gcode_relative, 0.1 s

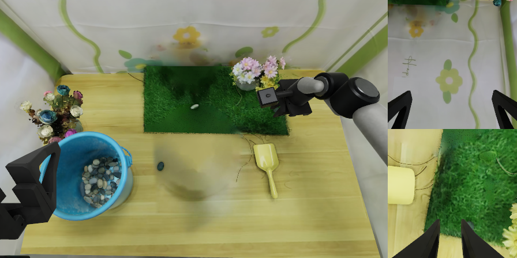R 491 -193 103, -5 28 -96, 98 20 1, 23. L 282 253 464, 80 -1 -60, 0 100 -2, 89. Camera 219 35 731, 33 2 -95, 1 -100 -2

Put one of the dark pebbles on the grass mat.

T1 G91 G1 X-0.9 Y-1.1 Z0.4 A-0.2 B0.0 C-0.1 S23.3
